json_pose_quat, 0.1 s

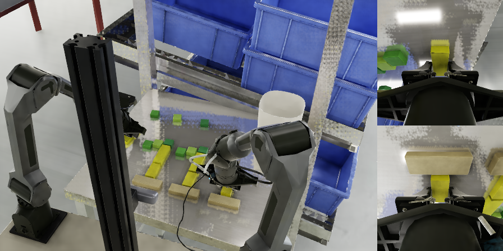R 253 -151 25, 40 2 -92, -3 100 0, 26. L 378 213 18, 53 -7 -85, 12 99 0, 27. Camera -555 -334 887, 74 27 -62, 34 -94 -1
{"right": {"position": [0.253, -0.151, 0.025], "rotation": [0.203, -0.014, 0.979, 0.005], "gripper": 0.026}, "left": {"position": [0.378, 0.213, 0.018], "rotation": [0.275, 0.059, 0.960, -0.017], "gripper": 0.027}}

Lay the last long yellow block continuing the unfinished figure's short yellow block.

{"right": {"position": [0.251, -0.153, 0.020], "rotation": [0.194, -0.010, 0.981, -0.001], "gripper": 0.015}, "left": {"rotation": [0.275, 0.059, 0.960, -0.018], "gripper": 0.015}}
